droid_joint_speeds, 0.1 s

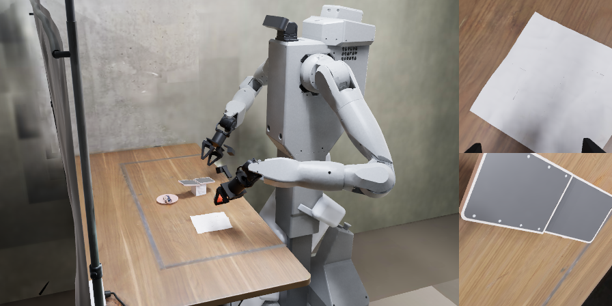R joints 11 -67 31 133 57 -17 41, 388 -203 139, 61 26 -75, 52 57 63, 89. L joints -11 46 -13 -118 4 38 42, 451 200 125, 40 -53 -75, -87 -49 -12, 54. Camera 956 1705 901, -32 -88 -34, -94 34 0

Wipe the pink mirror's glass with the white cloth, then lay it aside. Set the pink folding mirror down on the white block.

[-0.22, -0.03, 0.23, 0.01, 0.40, 0.46, 0.24, 0.01, 0.29, 0.16, -0.25, 0.10, -0.06, -0.03, 0.34, 0.45]
